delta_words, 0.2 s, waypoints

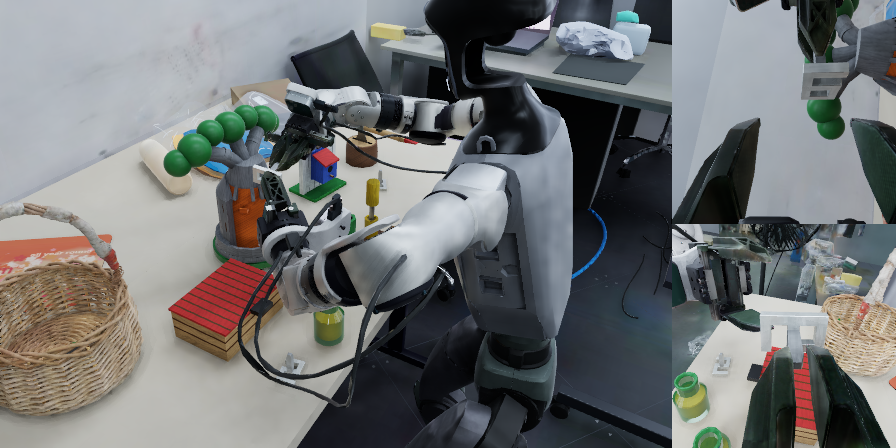R -83 387 746, -40 16 -90, -92 -12 38, 8. L -87 388 670, -32 -23 92, -7 97 22, 51. Camera 609, 0 55 84, 100 -1 0

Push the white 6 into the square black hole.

R up 10 near 1 tipnear 1 tipleft 1 close 8 L down 3 near 1 tipright 1 open 1
